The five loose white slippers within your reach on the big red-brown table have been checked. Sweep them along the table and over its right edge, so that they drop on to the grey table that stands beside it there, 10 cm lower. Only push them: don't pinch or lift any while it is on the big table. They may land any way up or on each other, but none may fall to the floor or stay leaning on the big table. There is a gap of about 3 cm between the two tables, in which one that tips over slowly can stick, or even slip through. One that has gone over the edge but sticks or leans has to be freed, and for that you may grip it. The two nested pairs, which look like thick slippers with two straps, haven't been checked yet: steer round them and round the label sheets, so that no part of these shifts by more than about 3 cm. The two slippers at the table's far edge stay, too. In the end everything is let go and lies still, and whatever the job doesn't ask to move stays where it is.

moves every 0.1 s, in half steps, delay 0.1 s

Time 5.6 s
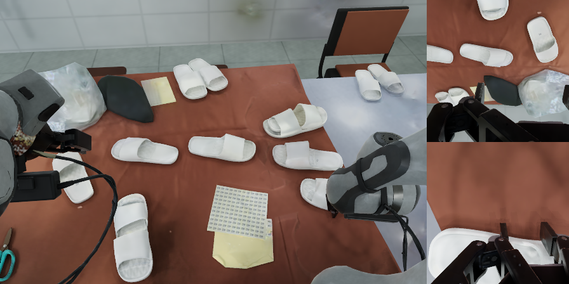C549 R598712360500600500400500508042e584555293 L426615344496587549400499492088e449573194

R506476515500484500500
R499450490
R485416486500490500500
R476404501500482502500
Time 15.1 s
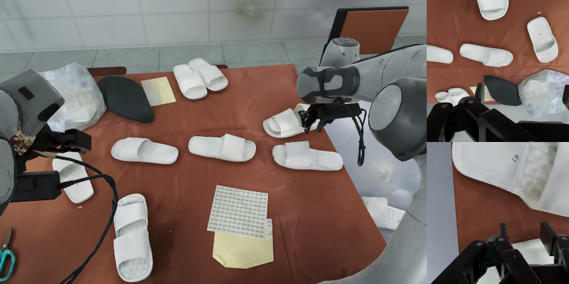C549 R587696432500600500402500483042e584578324 L426615344496587549400499492088e449573194

R497508510500506500500
R497506510500506498500
R495504509500506498500
R497502506500550500500
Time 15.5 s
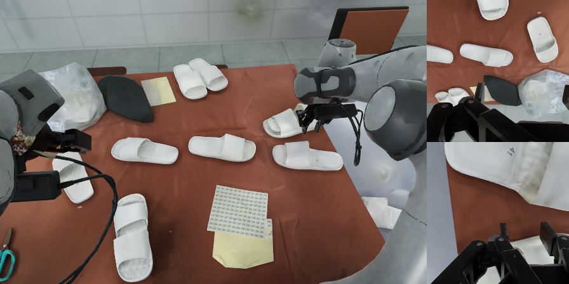C549 R586698434499600500401499487042e584580326 L426615344496587549400499492088e449573194

R502500502500594500500
R502498500498558498500
R496496502500512498500
hold
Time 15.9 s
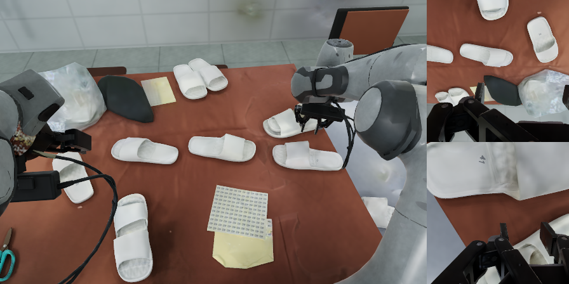C549 R585698435500600500404500528042e580581327 L426615344496587549400499492088e449573194

R506498499
hold
hold
hold
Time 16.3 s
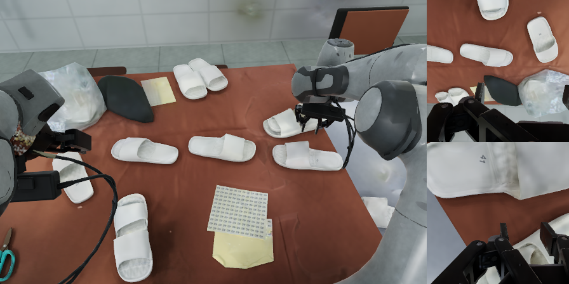C549 R586698435500600500404500529042e581580327 L426615344496587549400499492088e449573194

hold
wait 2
R498530498
R498558496
R498570496
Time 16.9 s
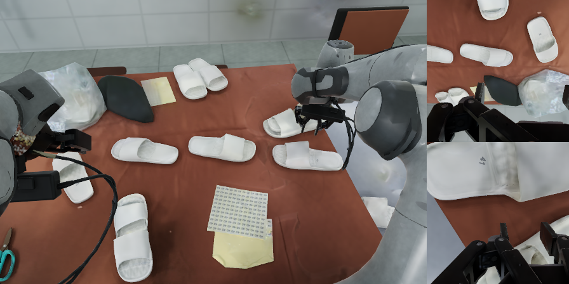C549 R585701434499600500404499529042e581581327 L426615344496587549400499492088e449573194

R498554496
R497526490
R496518485
R493512471
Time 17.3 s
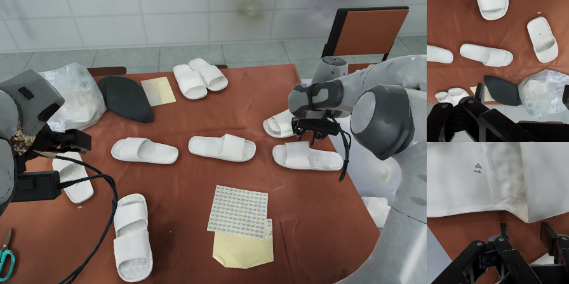C549 R585711432499600500404499529042e581584330 L426615344496587549400499492088e449573194

R492508461
R491500443
R490500432
R488500426
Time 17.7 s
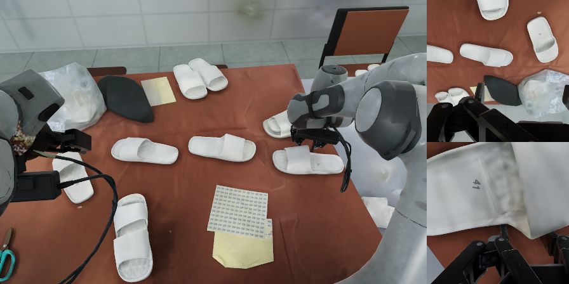C549 R583713423500600500404500529042e581580326 L426615344496587549400499492088e449573194

R491500455
R499472494
R505448523
R495418511498484500500
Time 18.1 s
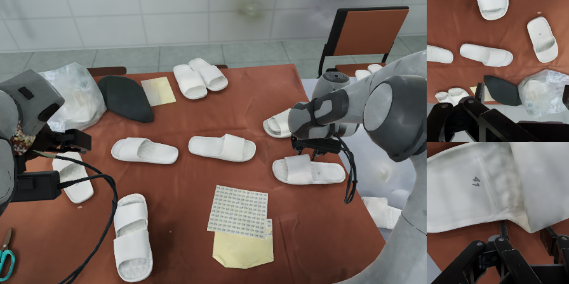C549 R582710416500600501404500529042e580573321 L426615344496587549400499492088e449573194

R480408496498468500500
R473446487498464500500
R476486485498464502500
R477514489500462502500
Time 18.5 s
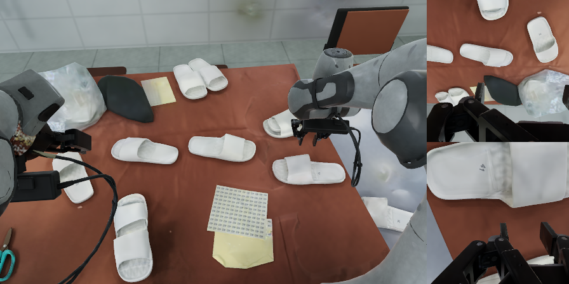C549 R578695416501600500400501507042e578566315 L426615344496587549400499492088e449573194

R481506494502462500500
R477496491500462500500
R475498491500462500500
R479500492500462500500e490494497
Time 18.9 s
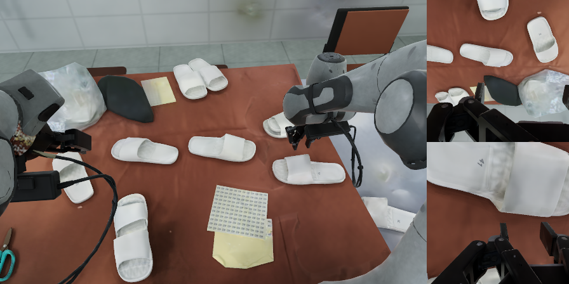C549 R573696414500600500402500478042e578566314 L426615344496587549400499492088e449573194

R479500490500462500500e490494497
R477498489500462500500
R477498491500462500500
R479500492500462500500
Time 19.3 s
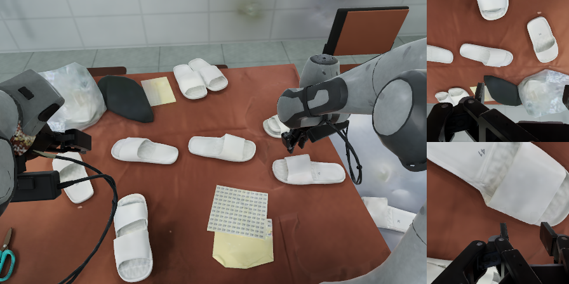C549 R568696412500600500413500451042e577565313 L426615344496587549400499492088e449573194

R477500491500462500500
R477500491500462500500
R479498492500462500500
R479500492500462500500
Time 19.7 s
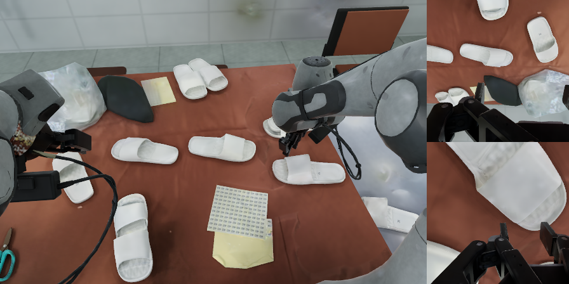C549 R563696410500600500431500428042e577564313 L426615344496587549400499492088e449573194

R479500492500462500500
R477500491500462500500
R479498492500462500500
R489498495500478500500
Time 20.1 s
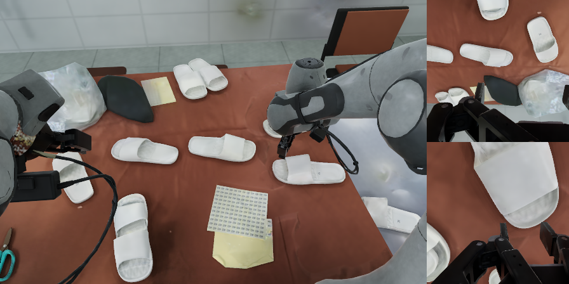C549 R558696408500600499455500411042e577564312 L426615344496587549400499492088e449573194

R491500495502484500500
R490502497502480500500
R485504494500478500500
R490502497500484500500
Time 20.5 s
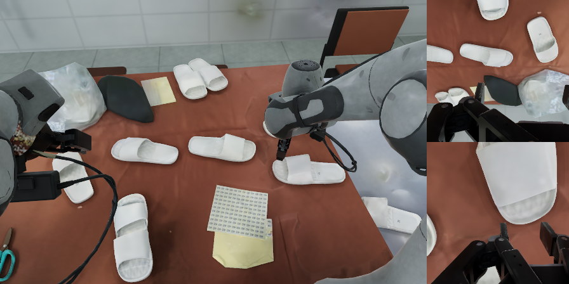C549 R555697407500600500469500405042e577564312 L426615344496587549400499492088e449573194

R492504499500486500500
R492508497500482500500
R492508499500484500500
R496504502500494500500
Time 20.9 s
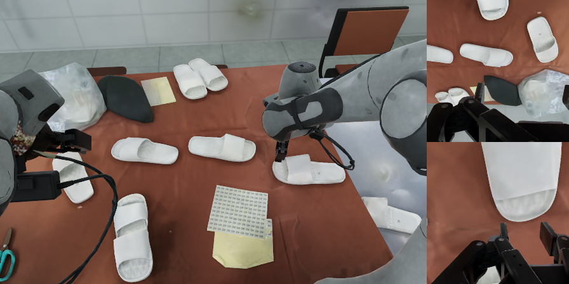C549 R553698406500600500481500402042e577564312 L426615344496587549400499492088e449573194

hold
hold
hold
hold
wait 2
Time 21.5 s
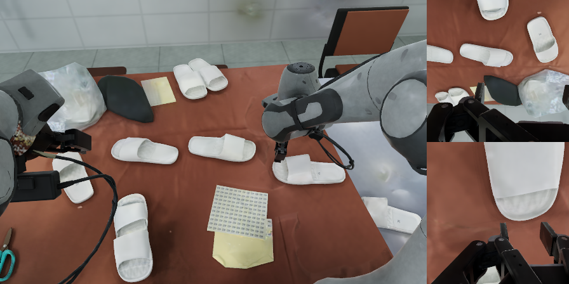C549 R553698406500600500482500402042e578565312 L426615344496587549400499492088e449573194

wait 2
R504528486500488500500
R509554475500478500500
R506548481502486502500
R515526496
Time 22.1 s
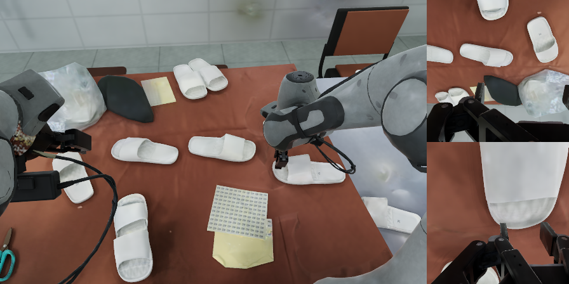C549 R554703403500600499490499400042e579566314 L426615344496587549400499492088e449573194

R522512503
R535514496500498498500
R541512493500494500500
R556502486500490500500
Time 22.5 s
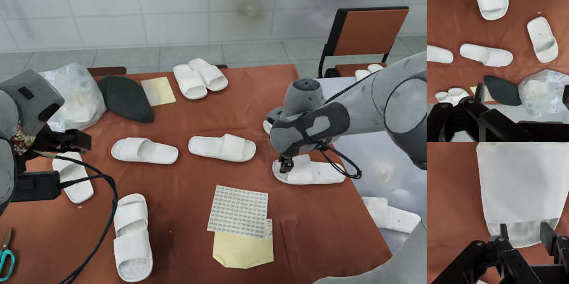C549 R559708402500600500493500400042e582568314 L426615344496587549400499492088e449573194

R565498479500486500500
R567496478502486500500
R566498486502490500500
R567500494500492500500
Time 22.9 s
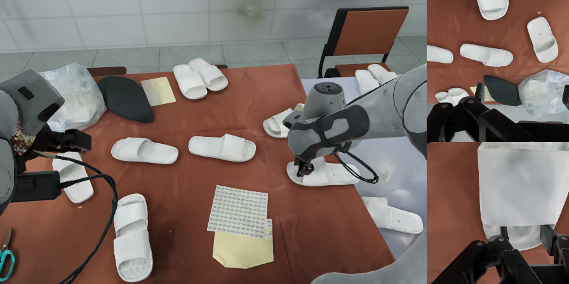C549 R573708399500600500502500400042e587567311 L426615344496587549400499492088e449573194

R569500498500492500500
R552500500
R536500500
R483500504
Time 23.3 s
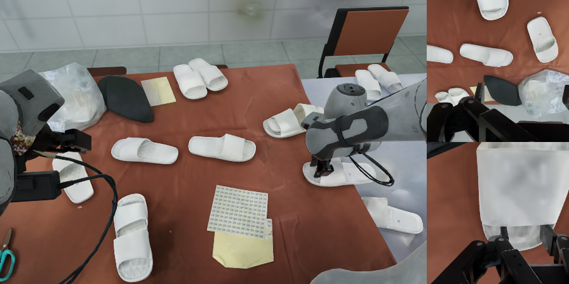C549 R585708398500600500505500400042e591567309 L426615344496587549400499492088e449573194

R445502504
R421502505
R445500504
R472500501
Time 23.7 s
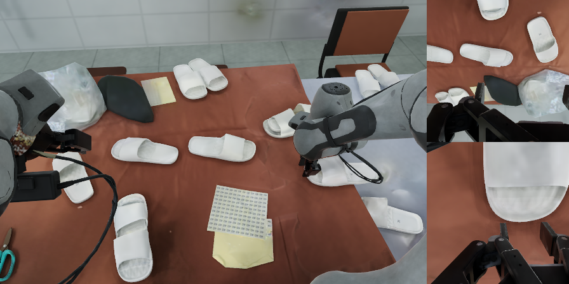C549 R576708399500600500506500400042e588567311 L426615344496587549400499492088e449573194

R484514498
R484528498
R522526503
R562512505e510508503
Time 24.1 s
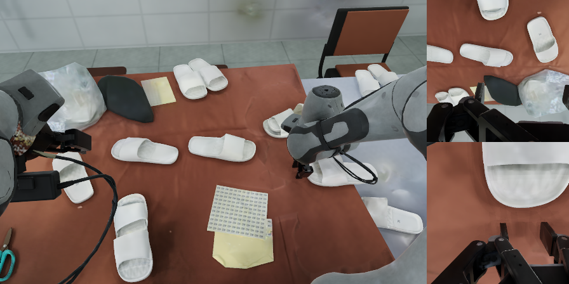C549 R571712399500600500506500400042e587568313 L426615344496587549400499492088e449573194

R580500507e515502494
R566500504
R562500503
R570502502
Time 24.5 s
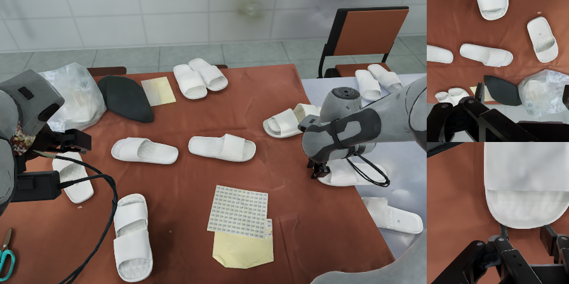C549 R584712400500600500506500400042e590569313 L426615344496587549400499492088e449573194

R572502502
R568500502
R566498504
R566500504
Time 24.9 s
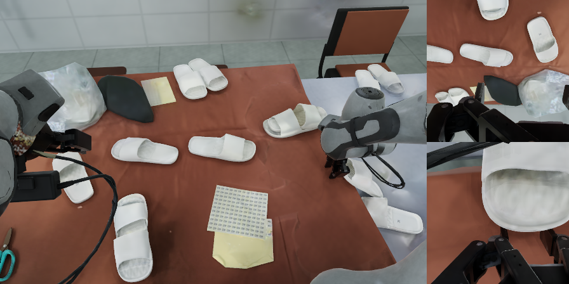C549 R601713400500600500506500400042e597572311 L426615344496587549400499492088e449573194

R568502504
R568502504
R564500503
R558500503
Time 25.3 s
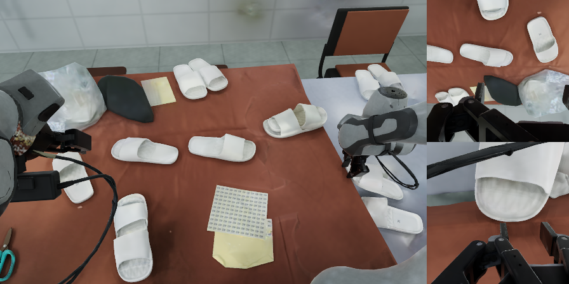C549 R616713401500600500505500400042e601573310 L426615344496587549400499492088e449573194

R540460503500500486500
R526420503501500472500
R510394499500500462500
R511402495500500464500
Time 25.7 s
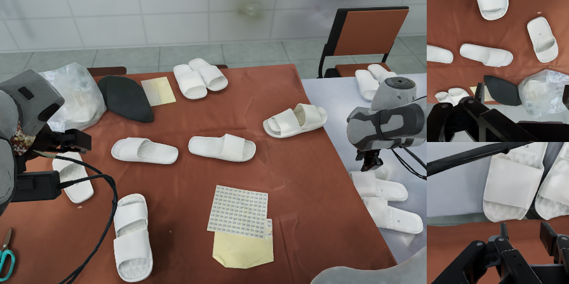C549 R624702402514599501506500400042e598570308 L426615344496587549400499492088e449573194

R513456495502500480500
R504494496e484492500
R502510498
hold
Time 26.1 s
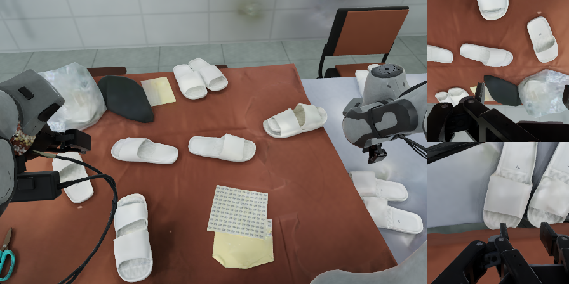C549 R626693401526597501506500400042e589563305 L426615344496587549400499492088e449573194

R498496502
hold
hold
hold
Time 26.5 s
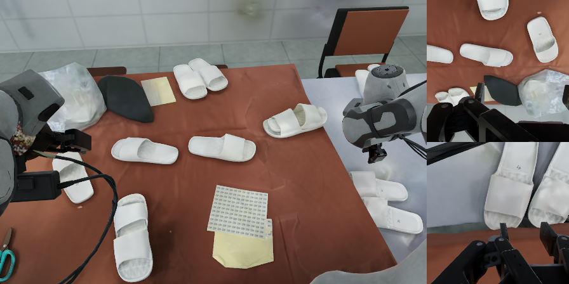C549 R626693402526597502506500400042e589563305 L426615344496587549400499492088e449573194

hold
hold
hold
R471500507500502502500 L498518518497510506460
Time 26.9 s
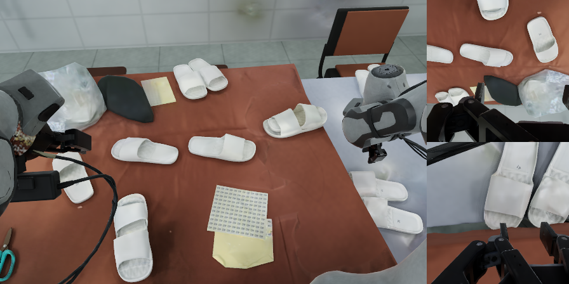C549 R625693402526597502506500400042e589563305 L426615344496587549400499492088e449573194

R440502513500504504500 L494536536493520509460
R424502515 L492546549491522509460
R432500512500504502500 L490538547493522509467
R438502511502504504500 L491534541493522511476
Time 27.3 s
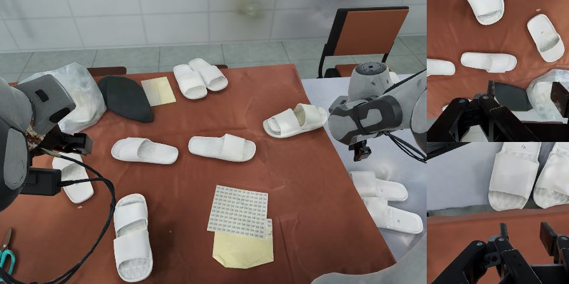C549 R613693404524597501504500400042e586563307 L425623351496589545400493506062e445565203

R434504512499504506500 L491538539493522511485
R432502514 L493540545491522509494
R432502516500504504500 L493538545493522509500
R434504516502504504500 L491538545493522509500
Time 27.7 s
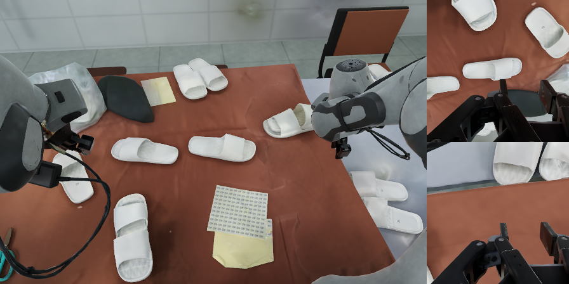C549 R599694407521598501502501400042e583563308 L424631359496592540404486524042e441556215

R436504515500504504500 L491538543493522509500
R434504516500504504500 L491538543491524507500
R432502516500504504500 L491538545491522507500
R434504516500504504500 L491540545493522507500
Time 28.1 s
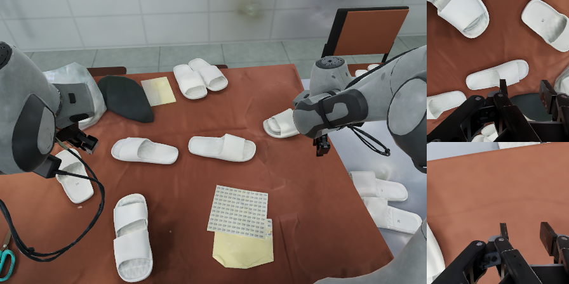C549 R585694410517598501499501400042e580564311 L422639368497594535410482541042e438550230

R436504517500504504500 L493540545493524507500
R434504516500504504500 L493538543493524507500
R434502516500504504500 L493538543491524505500
R432502516500504504500 L493538543491522505500
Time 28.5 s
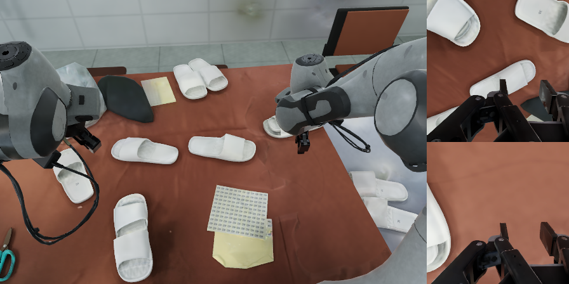C549 R570695413514599501497502400042e577565314 L421648376497595530420479557042e437547246

R434504516500504504500 L493540545493522505500
R434504516500504504500 L493538545493524505500
R434504516e476512519 L493540543491524505500
R434502516500504504500e474512519 L491538545491524505500
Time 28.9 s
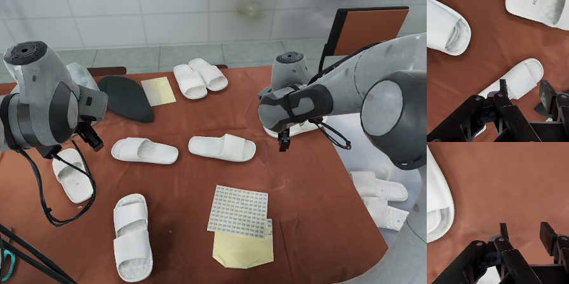C549 R556696416511599501495502400042e573568317 L419657385497597525433480571042e439547262

R432502516500504504500 L493538545494524503500
R436502517500504504500 L493540543494524503500
R438504517500504504500 L491540543494524503500
R432502516498504504500 L495538544492524503500
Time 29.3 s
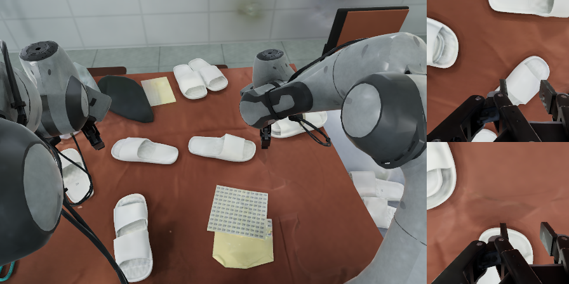C549 R541696419509600501492502400042e568570321 L418665394498598520448482583042e443550278

R434500516498504504500 L495538546492524503500
R433500518500504504500 L493538543492524503500
R434500516500504504500 L493540543492524503500
R434502516500504504500 L493540543492524501500
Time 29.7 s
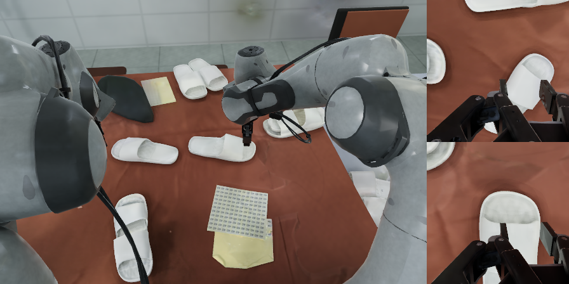C549 R527696422505600501490501401042e564574325 L416674402498599514465486592042e447555292

R431500518500504504500 L493538545492524501500
R433500518500504504500 L493540543492524501500
R434500516498504504500 L495538546494524501500
R434500516498504504500 L495538546494524499500
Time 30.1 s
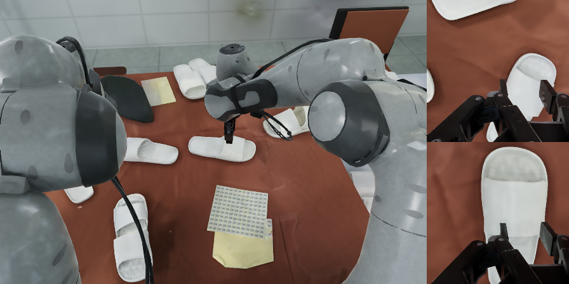C549 R514696425503600501488501401042e560578328 L415682410498600510480490598042e447562303

R444506516 L493540545492524499500
R458512511500504502500 L493538543492524499500
R475512509 L496528534494518499500
R491506507 L497522526496514500500
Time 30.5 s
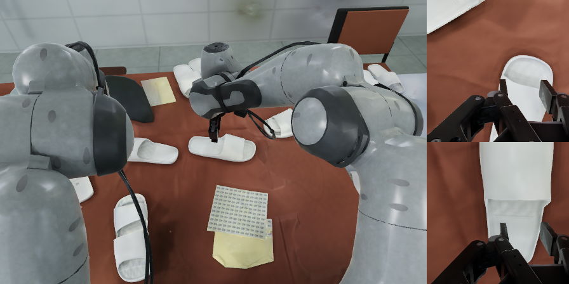C549 R501698428500600500485500401042e555583332 L413691419499600504500496600042e446573315

R499500506 L495516522496512500500
R504500502 L495518522496510500500
L496516518496510500500
L498512514498508500500
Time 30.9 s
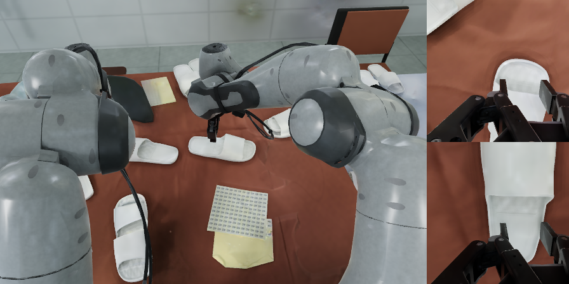C549 R500698428500600500485500401042e555584332 L413695424500600502509498600042e444578319

L499508510498506500500
L499510510498506500500
L497510512498506500500
L499510512498506500500
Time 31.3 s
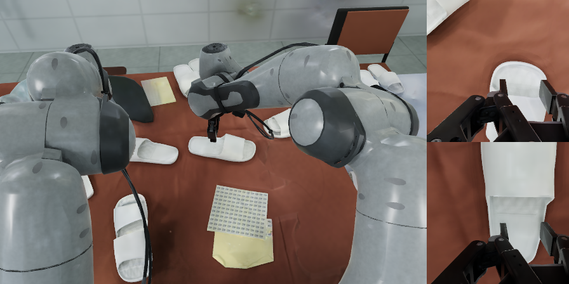C549 R501698428500600500485500401042e555585332 L412697426500600501513499599042e443581322

L499506508
hold
hold
hold
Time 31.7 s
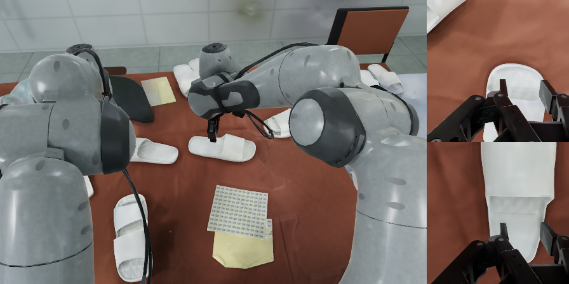C549 R501698428500600500485500401042e555585333 L412698427500600500515500599042e443584323

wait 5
R500526502 L496530500
R502554504 L494558499
R509556505 L504558500
R520534502 L520532502
R534504498502502500500 L539504496
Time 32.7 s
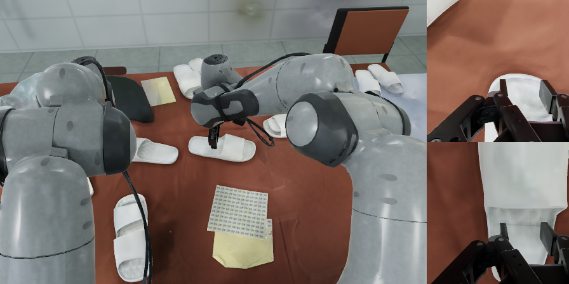C549 R502707429500600499485499401042e555589335 L412708427500600500516500599042e442587325

R545500495500506500500 L546502489
R559502491500508500500 L556502482500496500500
R566502488500508500500 L565500479500492500500
R568498484502508502500 L567498480500492502500
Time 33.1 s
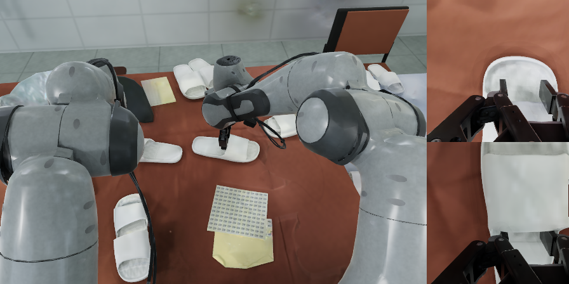C549 R511708428501600499481499402042e559587334 L421709425500600499515501599042e445586325

R569498482502500502500 L567498482502494502500
R567500482500492500500 L566498484502494500500
R565500479500492500500 L566498484500494500500
R564498483500490500500 L566500486500494500500
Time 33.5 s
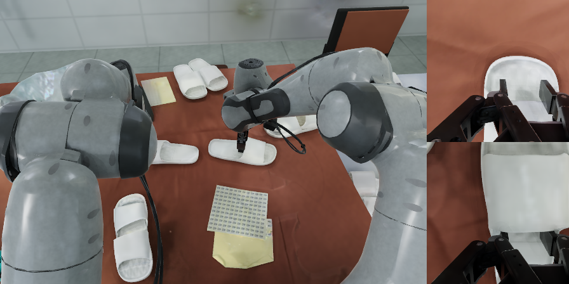C549 R527708425500600499481499402042e566581330 L438708422500600499509501600042e452581322

R569498482502486500500 L568500488
R568498484500486500500 L566500486502494500500
R568500486500486502500 L566498488500494502500
R568498488500484502500 L568498488500496502500
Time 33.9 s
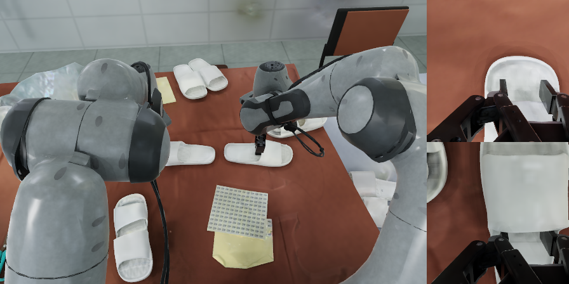C549 R541708421501600499491499400042e573578327 L452708419500600499506501600042e457580320

R568498490502484502500e522486482 L570498490500496500500
R568498490502482500500e520486484 L568500490500496500500
R567498492500478500500 L563500491500494500500
R569500494500478500500 L567500492
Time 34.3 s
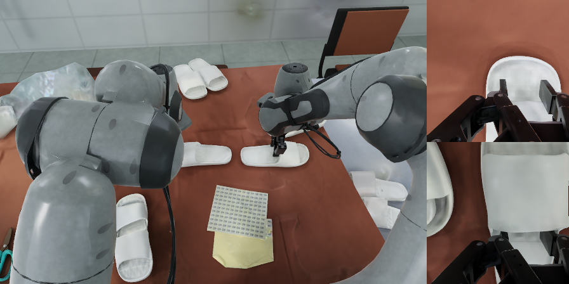C549 R556708420500600500504500400042e578576324 L467708418500600499503501600042e463579318

R569500498500476500500 L569500494502496500500
R560500501500474500500 L567500496
R558500503500474502500 L567500498500496500500
R564500507500474502500 L548500500
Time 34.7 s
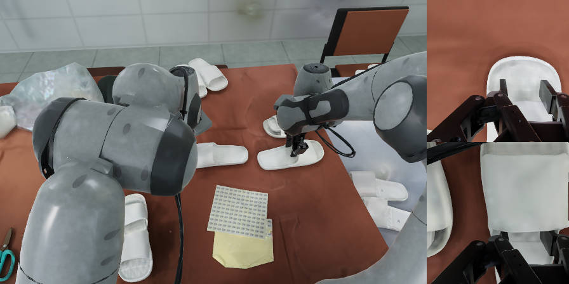C549 R570708420500600500523500403042e585576322 L482708416500600500500500600042e468580317

R569500512500474500500 L532500500
R561500515500476500500 L520500498500498502500
R556500521500482500500 L506488499
R560500525500488500500 L492476499
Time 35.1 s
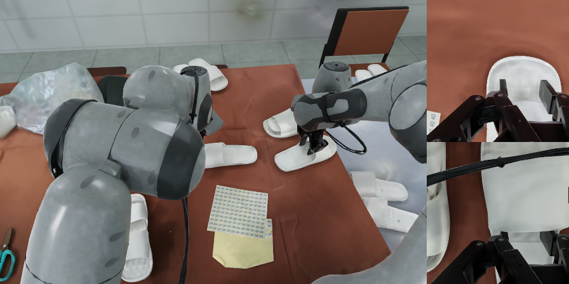C549 R583708422500600500540500408042e591579322 L489708416500600499499501600042e470580317

R563502527500492500500 L478470499
R536502516 L486482496
R525502513 L493476495500494500500
R521498510 L491468495502490500500
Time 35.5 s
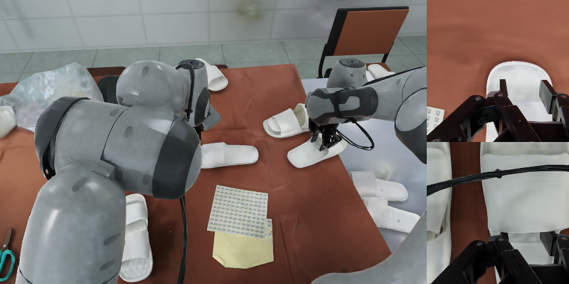C549 R593708426500600500544500410042e595583323 L486703416500600499498501600042e469578315

R529500513 L485458494500490500500
R525502511 L487468492500492500500
R511502507 L495488495
R500492500 L490498497500492500500
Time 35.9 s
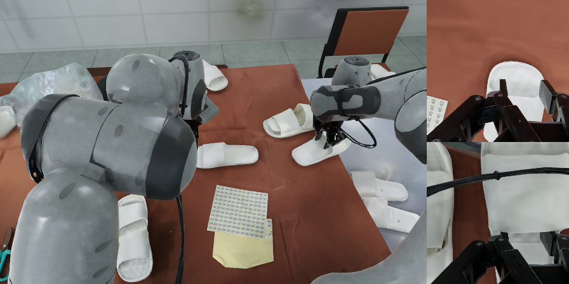C549 R598708429500600500544500410042e596585324 L484696416500600499491501600042e467574313

R493486495 L484500496500488500500
R491484495 L482500496500488500500
R493486495 L487500494500488500500
R493488493 L488500497502488500500
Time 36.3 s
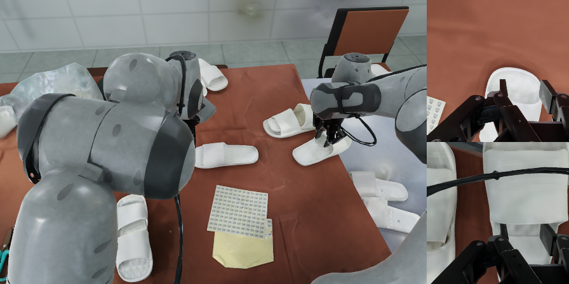C549 R597705429500600500545500411042e595584323 L481696416500600499484501599042e467574312

R493488493 L486498496502490500500
R495488493 L489498495500492500500
R498494496 L495498495
hold
